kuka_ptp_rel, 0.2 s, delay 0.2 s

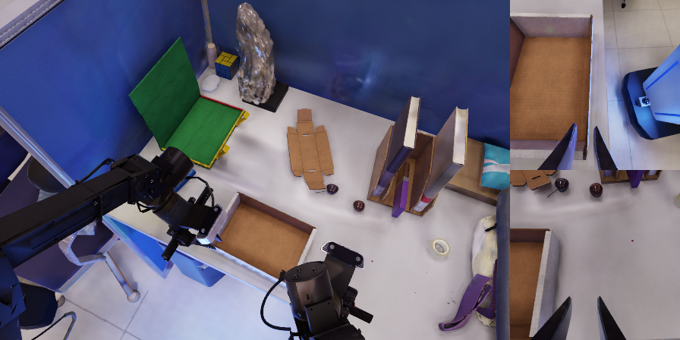R joints 31 84 51 -22 30 37, 345 -179 89, 65 -15 -75, -22 -98 0, 26. L joints -15 119 94 -56 41 82, 365 65 73, -15 -68 -72, -98 22 0, 19. Camera 166 -77 747, 50 13 -86, 24 -97 0

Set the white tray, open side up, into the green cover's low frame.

R: GRIP(26.2)
L: PTP_REL {A1 -0.79, A2 0.50, A3 -0.76, A4 2.07, A5 -0.14, A6 -1.09}
L: GRIP(20.4)
